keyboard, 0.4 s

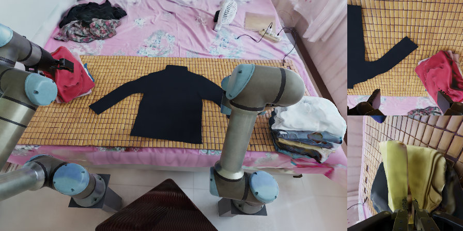R 479 911 784, 66 64 40, -59 77 -25, 9. L -462 558 590, 0 87 50, -100 0 0, 88. Camera 992, 0 84 55, 100 0 0

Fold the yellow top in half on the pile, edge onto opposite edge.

R> a1 f4 l1 x9
